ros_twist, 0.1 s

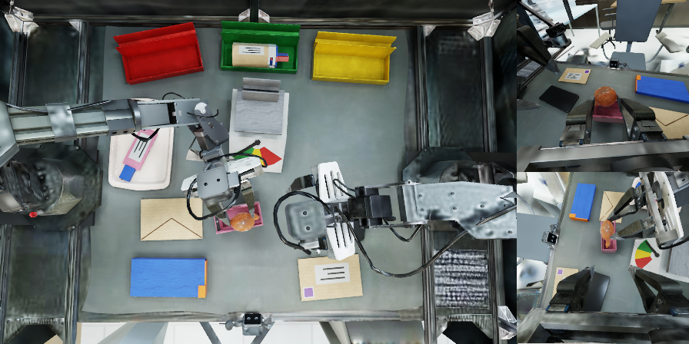R -45 -80 176, -11 56 -82, 98 18 -1, 65. L -59 26 136, -84 -29 -45, -30 95 -6, 43. Camera -10 -1 705, 7 -2 -100, 0 -100 2

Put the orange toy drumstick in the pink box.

right_twist: {linear: {x: 0.000, y: 0.000, z: 0.000}, angular: {x: 0.00, y: 0.00, z: 0.00}}
right_gripper: {position: 0.066}
left_twist: {linear: {x: 0.003, y: -0.006, z: -0.077}, angular: {x: -0.03, y: 0.02, z: -0.05}}
left_gripper: {position: 0.032}
